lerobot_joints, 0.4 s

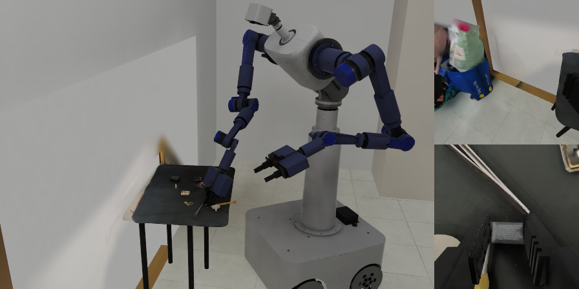R joints -23 119 54 -42 -30 56 48, 476 97 18, 46 5 -88, 12 -99 0, 22. L joints 73 92 -78 -124 24 29 -16, 379 429 279, 93 -1 -36, -2 -100 -3, 82. Camera 1007 1675 898, -32 -88 -34, -94 34 0
{"right_j1.pos": -23.4, "right_j2.pos": 118.5, "right_j3.pos": 54.5, "right_j4.pos": -42.5, "right_j5.pos": -30.2, "right_j6.pos": 55.8, "right_j7.pos": 47.5, "right_grip.pos": 27, "left_j1.pos": 72.6, "left_j2.pos": 91.6, "left_j3.pos": -78.3, "left_j4.pos": -124.3, "left_j5.pos": 24.0, "left_j6.pos": 28.8, "left_j7.pos": -16.0, "left_grip.pos": 100}

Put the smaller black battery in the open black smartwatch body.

{"right_j1.pos": -25.7, "right_j2.pos": 117.6, "right_j3.pos": 52.8, "right_j4.pos": -52.7, "right_j5.pos": -29.4, "right_j6.pos": 64.2, "right_j7.pos": 47.0, "right_grip.pos": 19, "left_j1.pos": 72.6, "left_j2.pos": 91.6, "left_j3.pos": -78.3, "left_j4.pos": -124.3, "left_j5.pos": 24.0, "left_j6.pos": 28.8, "left_j7.pos": -16.0, "left_grip.pos": 100}
